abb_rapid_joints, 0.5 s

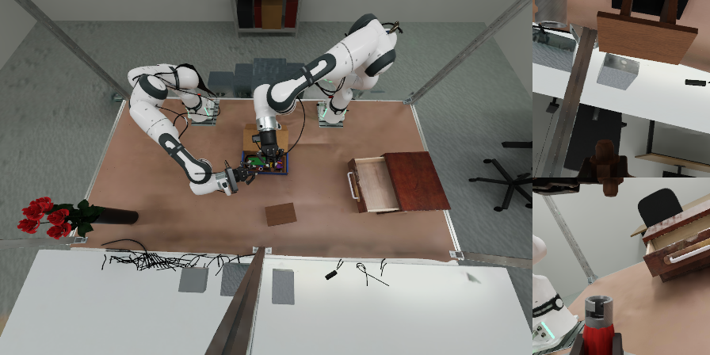R joints -11 55 46 -88 57 115 -98, 545 -25 263, -35 93 -8, 84 28 -46, 22. L joints -11 24 -48 -100 90 115 61, 587 48 378, 86 14 -50, -25 95 -17, 20. Camera 854 35 1063, -31 -2 -95, -2 100 -1
T_ROB_R: MoveAbsJ [-11.4,54.7,46.1,-88.4,56.8,115.4,-97.8], vmax, fine, tool0;
T_ROB_R: g_MoveTo 22.0;
T_ROB_L: MoveAbsJ [-11.2,24.4,-47.6,-100.1,89.6,114.5,61.3], vmax, fine, tool0;
T_ROB_L: g_MoveTo 19.7;

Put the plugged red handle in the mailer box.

T_ROB_R: MoveAbsJ [-11.4,55.1,46.2,-88.4,56.8,115.6,-97.6], vmax, fine, tool0;
T_ROB_R: g_MoveTo 0.1;
T_ROB_L: MoveAbsJ [-17.7,30.5,-45.6,-97.4,97.4,110.9,58.0], vmax, fine, tool0;
T_ROB_L: g_MoveTo 0.0;
